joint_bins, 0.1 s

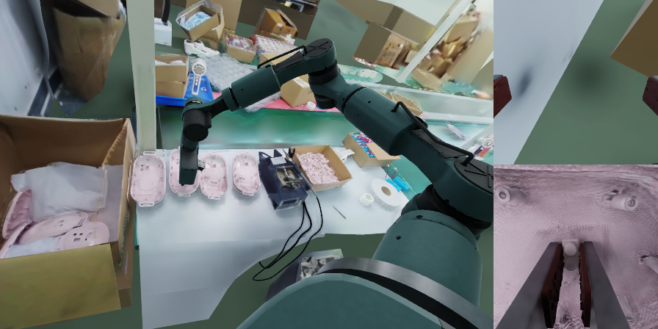R joints 12 63 144 77 88 -48 0, 641 -353 19, 0 0 -100, -81 58 0, 9. L joints -84 -90 106 -104 20 45 -21, 511 397 -187, 55 -1 -84, -1 -100 0, 86. Base. Head -47 55. Camera 290 -37 641, 32 -62 -71, -68 -68 28

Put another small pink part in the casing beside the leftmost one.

128 128 128 127 128 128 128 78 128 128 128 128 128 128 128 255 128 128 128 128 128
